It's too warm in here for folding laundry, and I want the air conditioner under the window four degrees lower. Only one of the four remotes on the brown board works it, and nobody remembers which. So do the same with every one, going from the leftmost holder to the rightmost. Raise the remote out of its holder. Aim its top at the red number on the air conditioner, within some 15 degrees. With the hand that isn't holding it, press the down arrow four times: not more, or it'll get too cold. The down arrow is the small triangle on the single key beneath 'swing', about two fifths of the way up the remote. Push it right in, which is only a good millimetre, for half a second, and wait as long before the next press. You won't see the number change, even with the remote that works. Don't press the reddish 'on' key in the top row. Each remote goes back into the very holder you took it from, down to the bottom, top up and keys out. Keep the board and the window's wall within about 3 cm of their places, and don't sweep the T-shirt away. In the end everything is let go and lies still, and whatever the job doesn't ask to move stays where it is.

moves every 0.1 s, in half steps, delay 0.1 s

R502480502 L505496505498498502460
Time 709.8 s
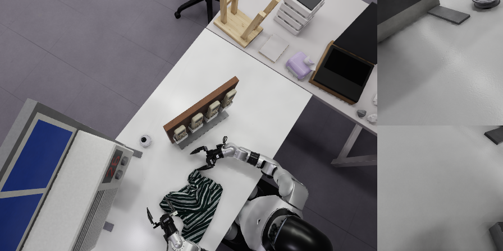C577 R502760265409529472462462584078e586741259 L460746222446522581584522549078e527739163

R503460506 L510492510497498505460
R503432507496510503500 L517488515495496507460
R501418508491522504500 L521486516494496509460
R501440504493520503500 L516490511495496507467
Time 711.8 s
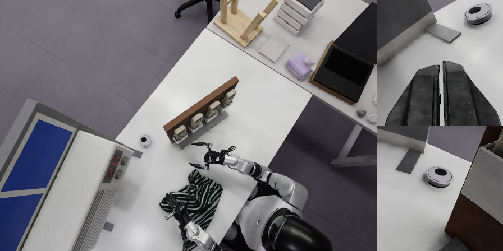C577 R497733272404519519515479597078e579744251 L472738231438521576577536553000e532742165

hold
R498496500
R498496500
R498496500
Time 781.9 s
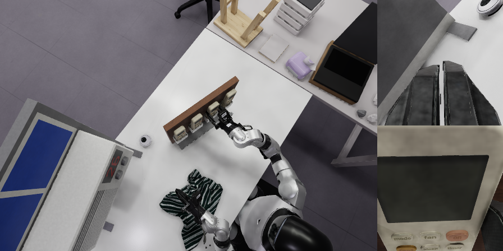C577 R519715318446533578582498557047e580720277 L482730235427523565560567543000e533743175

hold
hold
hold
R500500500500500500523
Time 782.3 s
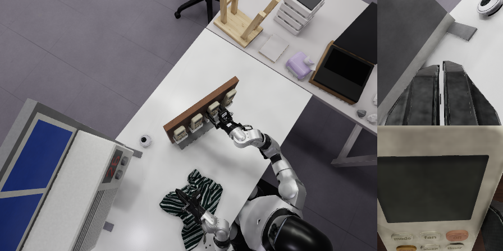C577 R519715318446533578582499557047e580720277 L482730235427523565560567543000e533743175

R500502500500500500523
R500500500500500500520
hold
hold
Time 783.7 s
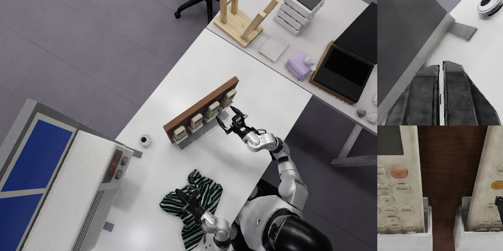C577 R532716315444528578581499559068e593725275 L482730235427523565560567543000e533743175

R537486524510500508500
R532486520507500507500
R526488518507500505500
R521492516505500503500
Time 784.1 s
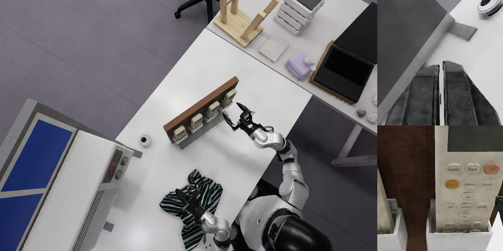C577 R538715318442523578580500560068e600726273 L482730235427523565560567543000e533743175

R519492515
R519496513504502501500
R519498515504502501500
R519498515
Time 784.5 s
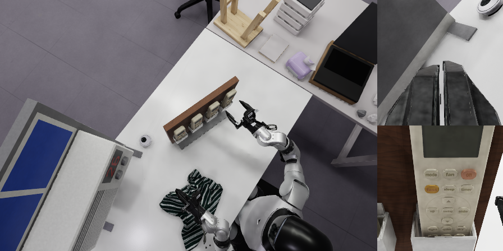C577 R541714321441520578580500560068e603726272 L482730235427523565560567543000e533743175

R514496512
R510498508
R507500505
R505502505
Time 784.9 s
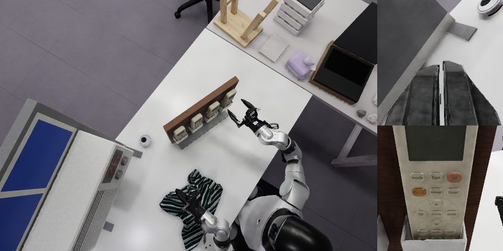C577 R542714321441519578580500560068e605726272 L482730235427523565560567543000e533743175

R505502505
R505502503
R504502501
hold
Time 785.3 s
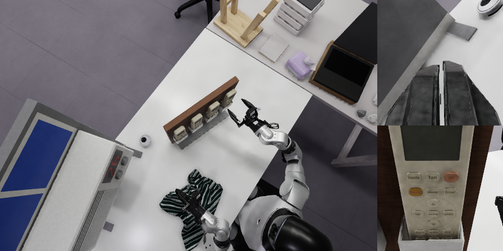C577 R543714322441519579580500560068e605726272 L482730235427523565560567543000e533743175

hold
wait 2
R488500514
R479500526
R481502528
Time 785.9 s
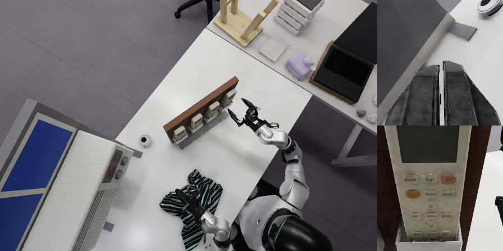C577 R542713323441519579580500560068e604725272 L482730235427523565560567543000e533743175

R484506523
R484504521498498498500
R481502520
R485502519
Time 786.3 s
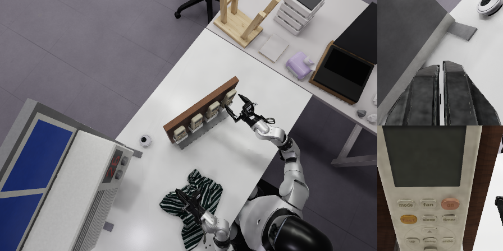C577 R539714327441520578580500560068e602724274 L482730235427523565560567543000e533743175

R490504510
R492500510
R490498510
R488498512
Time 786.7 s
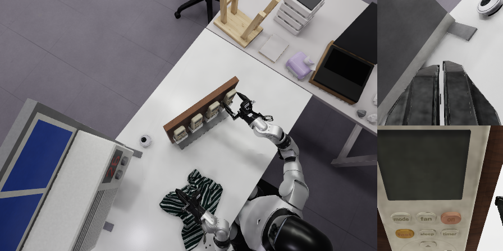C577 R538714330441521578580500560068e600723275 L482730235427523565560567543000e533743175

R490500510
R491498508
R493498503500500500460
R494496501500500500460
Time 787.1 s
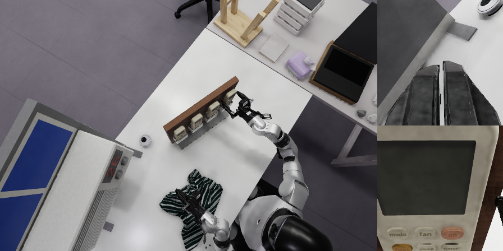C577 R537714331441521578580500560062e599722276 L482730235427523565560567543000e533743175

R496498501500500500460
R498498500500498500460
R498498498500498500460
R498498500500500500460
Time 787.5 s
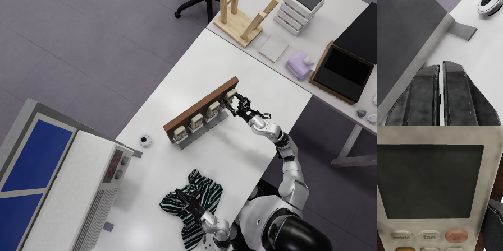C577 R536714331441521578580500560046e599722276 L482730235427523565560567543000e533743175

hold
hold
hold
hold
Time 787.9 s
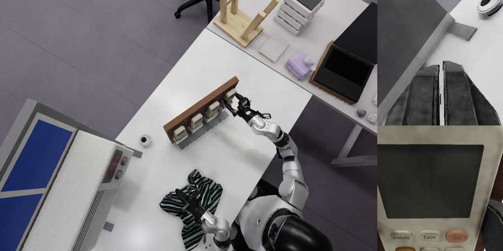C577 R536714331441521578580500560046e598721276 L482730235427523565560567543000e533743175

R500474498 L500498502
R501450496
R503426495 L501498506
R507420495 L501498508500500498500
R506444497 L501498506
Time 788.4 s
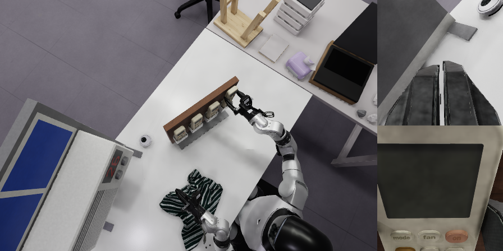C577 R536705331441520578580499560047e596717278 L482730236427523565560567543000e533743175

R512464490 L501498506
R517474483 L501498506
R498476458499490496490 L501496508
R476484435501480494490 L501494508
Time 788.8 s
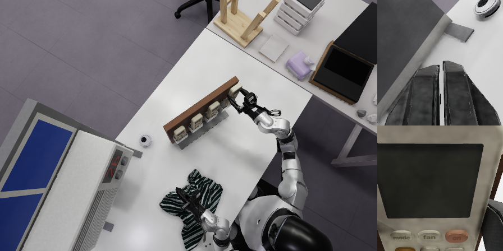C577 R538697329441521578580499560047e595713280 L483730237428524565561567543000e532743176

R470496437501478494490 L501494506
R460506438500476492490 L501496504
R452512438500476490490 L501496504
R442514431500472488490 L499494506
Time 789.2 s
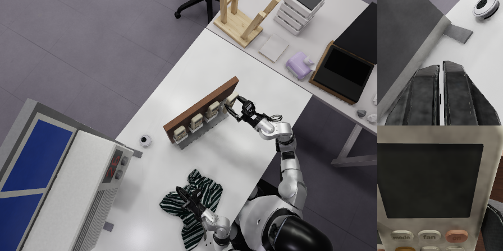C577 R532695319433522571572496569047e593712281 L483730238428524565561567543000e532743177

R458516449498478490490 L499494504
R457520453498478488490 L501496504
R448520451498478488490 L501496504
R436522441497472486490 L501496506
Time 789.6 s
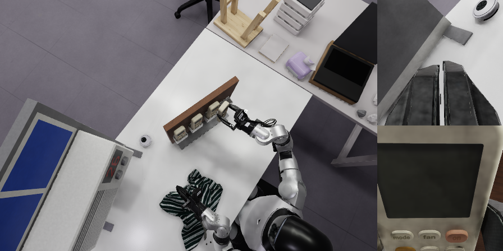C577 R524697310425526561562493578047e589711281 L483730238428524565561567543000e532743178

R455522458498480488490 L499496504
R456524459497482486490 L499494504
R448524453495480485490 L499494504
R436526443495476483490 L501494504
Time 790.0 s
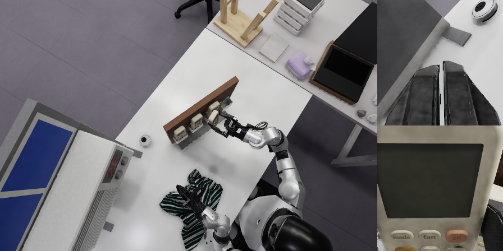C577 R516699302420530551551490586047e583710281 L483730239428524565561567543000e532742179

R456526461495484487490 L501494504
R454526462493486485490 L501494504
R449524457493486485490e462478493 L501494504499498504500
R437524447492482481490e449472489 L499494504
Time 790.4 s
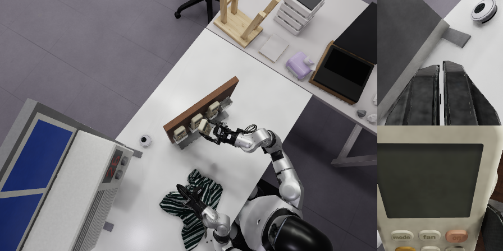C577 R507702294417538541540489591047e576708280 L483729240428525565561567543000e531742180

R456524463493488485490 L498492502
R454524460491490483490 L498492502
R449524459491492483490 L501492504
R437524447490488479490 L501492504
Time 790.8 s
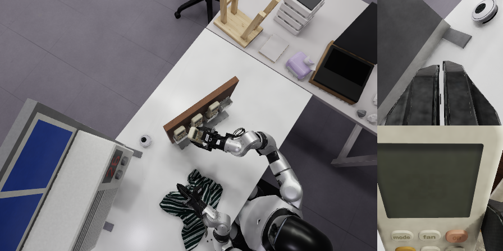C577 R498705286418546533532489594047e569704278 L484729241428524565560567542000e531742180

R459522465493492485490 L501494504
R461524467495496483490 L499494504
R456526459493498483490 L499494504
R443528448492496481490 L501492504
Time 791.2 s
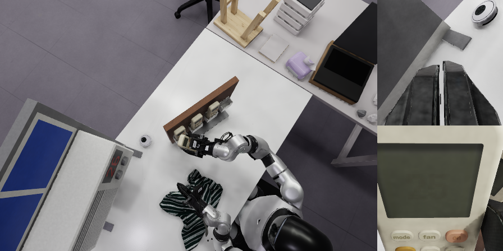C577 R490709279421556527527491596047e560701274 L484729241428524565560567543000e531742181

R461522467493498487490 L500494502
R465524464493500487490 L501494504
R463526454493502487490 L501494504
R452528438491500485490 L501494506498498502500
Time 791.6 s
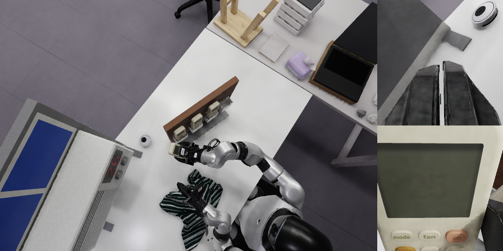C577 R481714269427565522524494597047e552697267 L484728242427524564560567543000e531742182

R466520460496502489490 L501494504
R473522462496502491490 L501496504
R475526454496502491490 L501496504
R473526444494500491490 L501494504
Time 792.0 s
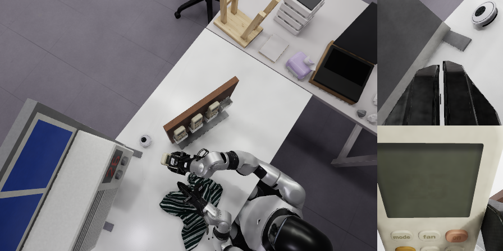C577 R476718262432570520525496597047e547694259 L484728242427525564560568542000e530741182

R477520453497502493490 L501494504
R485512476 L500494502
R490508478 L501496504
R492506479502502500490 L499496504
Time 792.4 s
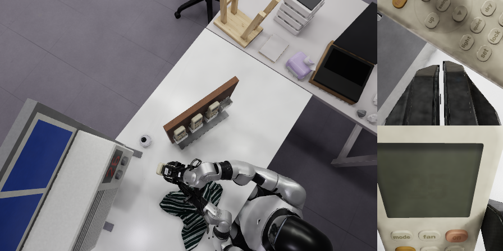C577 R473722255435574518525499597047e543692252 L484728243427525564560568542000e530741183

R492504471 L499496504
R493502475500500498490 L498496502498498502500
R494498477 L500496502
R494502479 L500496502
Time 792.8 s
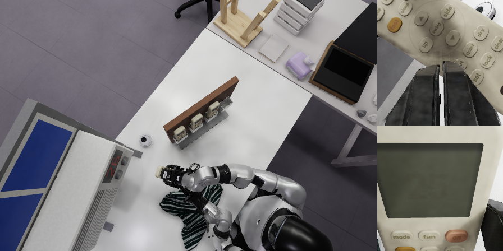C577 R472724250436575518526499596047e542692249 L484729243427525563560568542000e530741183

R495502483
R495502483502500500490 L500496502
R497500486 L500496502
R498498490 Le509504506
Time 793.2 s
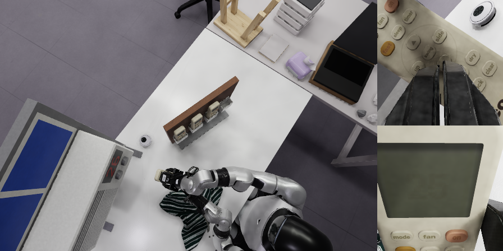C577 R471725248437575518527500596047e542692247 L485729244427525563560568542000e530741184

R497494494
R497496493
R499496494 L497500496
R499494494
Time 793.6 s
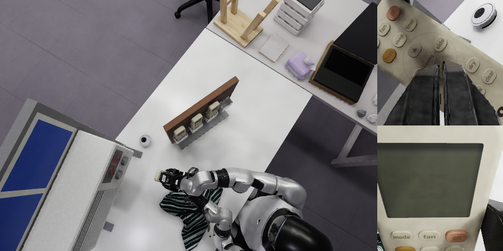C577 R471725248437576518527500596047e541692246 L485728244426524563559569542000e531741184

R499494496
R500496498
Re499494494
hold
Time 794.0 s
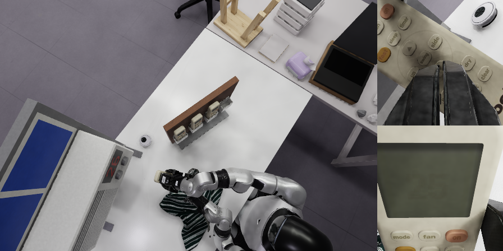C577 R471724248436575519527498596047e541692246 L485728244426525563559569542000e531741184

hold
hold
hold
L493496503504502501500
L485492507509504502500
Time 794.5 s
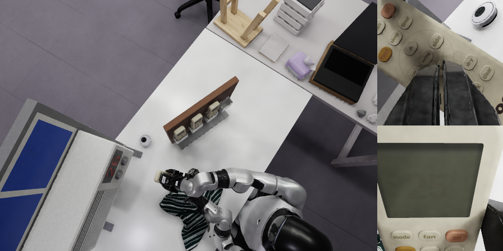C577 R471725247437575519527498596047e541691246 L484728244426524563559569542000e532742184

L487498508506504501500
L495506507
L499510504500500498500
L501510504
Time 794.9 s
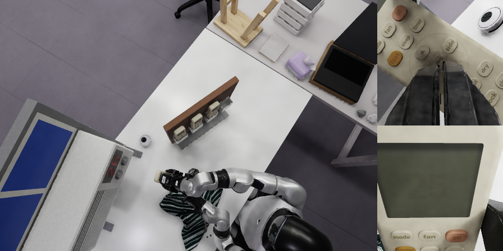C577 R471725247436575519527498596047e541691246 L482728244426522564558569544000e532742184

L499510504497500496500
L499510504
L499514504495500497500
L499516504495500497500
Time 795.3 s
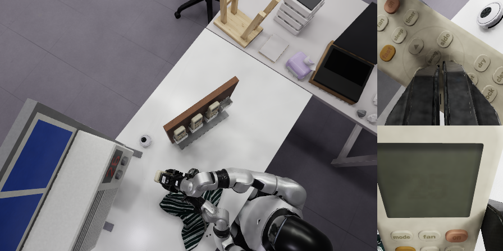C577 R471725247436575519527498596047e541691246 L481729244426523563558569543000e532742184

L499516504495500497500
L499516504495500497500
L501514504495500495500
L500512502497500494500
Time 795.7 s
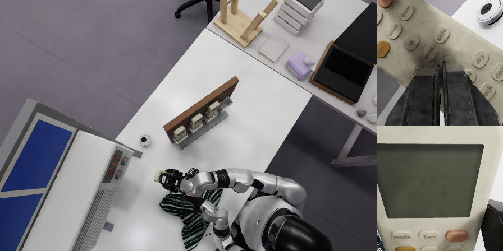C577 R471725248436575519527498596047e541691246 L481730244425524562557570542000e532742184

L502512502497502494500
L502512502
L507498503504502497500
L509484504508504500500
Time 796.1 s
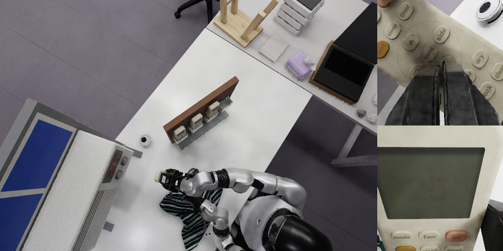C577 R471725248437575519527498596047e541691246 L481730244426524562558570542000e532742184

L507486503506504501500
L505488503504502501500
L500496502
L498500502
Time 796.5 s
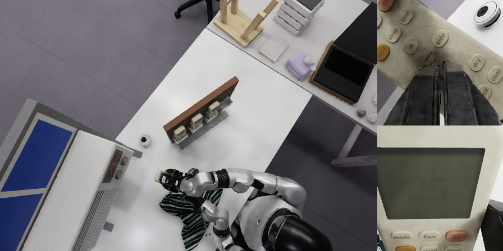C577 R471725248437575519527498596046e541691246 L482730244426524563559568543000e532742184

L498504502498500500500
L496508503
L498508502496500499500
L498506502
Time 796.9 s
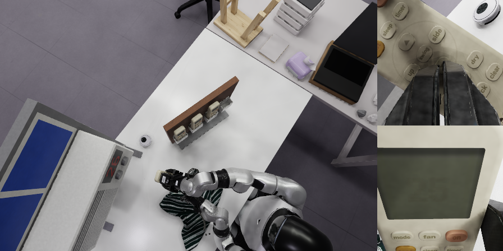C577 R471724248436575519527498596046e541691246 L481731244426524563558569543000e532742184

L498506500
L500506500
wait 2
L504492501502502502500
L507480503507502503500
L507482503507502503500
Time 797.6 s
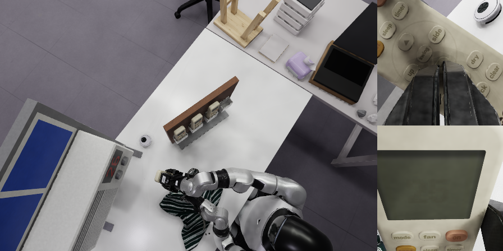C577 R471725248436575519527498596047e541691246 L481731245426525563559569542000e532742184

L504486501505502503500
L503494504
L500498502500500502500
L498502502498500500500
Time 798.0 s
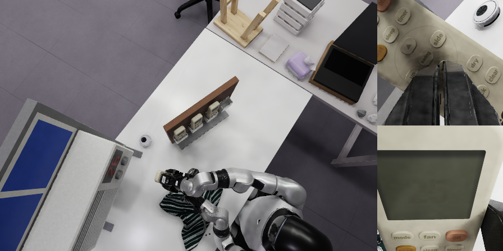C577 R471725247436575519527498596047e541691246 L481730245426524563559568543000e532742184

L496506501
L496506503498500500500
L496504503
L498504500
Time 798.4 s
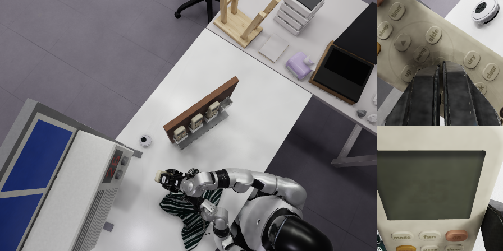C577 R471725248436575519527498596047e541691246 L481731245426525563559569542000e532742184

hold
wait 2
L502490500504500499500
L506478501509502502500
L506480501507502503500
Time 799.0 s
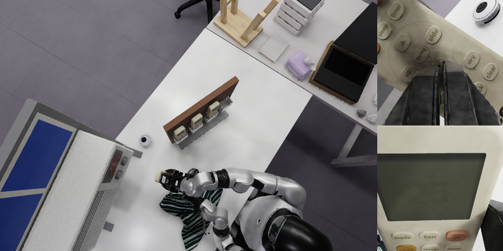C577 R471725248436575519527498596047e541691246 L481731245426525563559569542000e532742184

L504482501505502503500
L501492504
L501496504500500500500
L498500502
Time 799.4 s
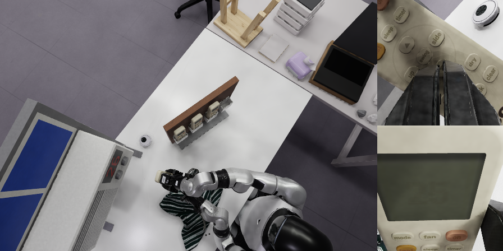C577 R471725247436575519527498596047e541691246 L481731245427524563559568543000e532742184

L496504503498500500500
L497502505
L496502503498500500500
hold
